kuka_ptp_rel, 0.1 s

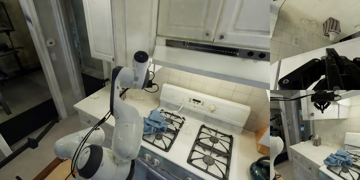R joints 56 -74 -46 -129 -38 114 -13, 456 -103 518, 60 38 -71, -54 84 0, 0. Camera -342 -504 980, 76 39 -52, 46 -89 0

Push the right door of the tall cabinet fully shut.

PTP_REL {A1 0.50, A2 0.37, A3 -0.35, A4 0.24, A5 -0.19, A6 0.25, A7 -0.11}
GRIP(0.0)
